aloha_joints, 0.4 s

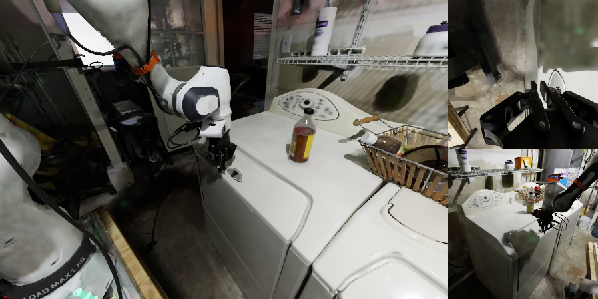R joints -17 2 11 -145 -3 149 102, 460 -44 -24, 1 -1 -100, 97 -26 1, 13. Camera 112 -386 356, 62 58 -52, 66 -75 -4
[-0.298, 0.042, 0.200, -2.537, -0.044, 2.602, 1.786, 0.15]

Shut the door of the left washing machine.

[-0.305, -0.174, 0.194, -2.547, 0.039, 2.392, 1.703, 0.82]
